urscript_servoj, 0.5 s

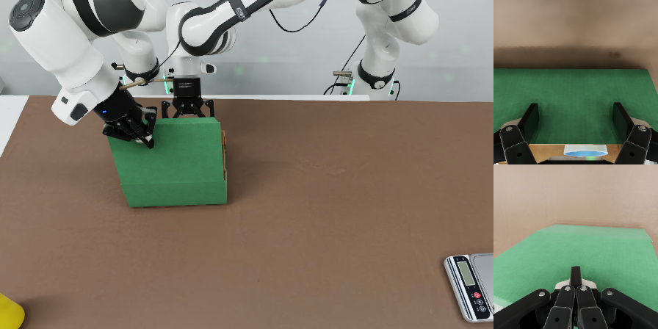R joints -10 -5 15 -113 23 108 -4, 527 -251 247, -3 35 -94, 5 -93 -35, 0. L joints -46 30 -33 -100 65 119 69, 359 -199 68, 61 3 -79, -6 100 0, 80. Camera 1064 -33 896, -59 -1 -81, -1 100 0
servoj([-0.1731, -0.0836, 0.2700, -1.9649, 0.4037, 1.8882, -0.0637]) # right
rq_move(254) # right
servoj([-0.7943, 0.5319, -0.5762, -1.7493, 1.1428, 2.0856, 1.1994]) # left
rq_move(23) # left

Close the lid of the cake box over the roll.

servoj([-0.1676, -0.3034, 0.2675, -2.2944, 0.4659, 1.9774, -0.1407]) # right
rq_move(255) # right
servoj([-0.7934, 0.5327, -0.5755, -1.7477, 1.1422, 2.0808, 1.1982]) # left
rq_move(21) # left
